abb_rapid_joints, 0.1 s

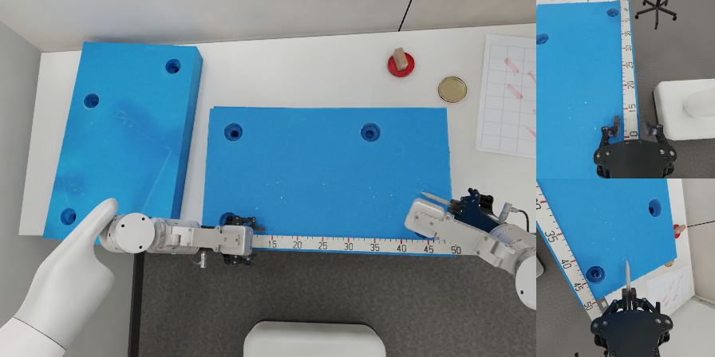R joints 92 57 -102 -95 31 44 36, 538 -253 205, 45 11 -88, 87 -28 41, 8. L joints -92 37 125 -67 -65 -6 -53, 481 109 150, -2 -69 -72, -100 3 0, 42. Camera 460 4 894, 19 11 -98, 0 -99 -11
T_ROB_R: MoveAbsJ [91.6,56.9,-101.7,-95.4,30.6,44.0,35.8], vmax, fine, tool0;
T_ROB_R: g_MoveTo 7.6;
T_ROB_L: MoveAbsJ [-91.5,36.7,125.0,-66.5,-64.7,-6.3,-53.2], vmax, fine, tool0;
T_ROB_L: g_MoveTo 42.0;

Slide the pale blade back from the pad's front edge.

T_ROB_R: MoveAbsJ [89.4,59.5,-99.9,-94.0,33.8,43.3,33.0], vmax, fine, tool0;
T_ROB_R: g_MoveTo 0.0;
T_ROB_L: MoveAbsJ [-91.7,35.6,124.7,-67.6,-65.1,-4.9,-51.9], vmax, fine, tool0;
T_ROB_L: g_MoveTo 41.9;
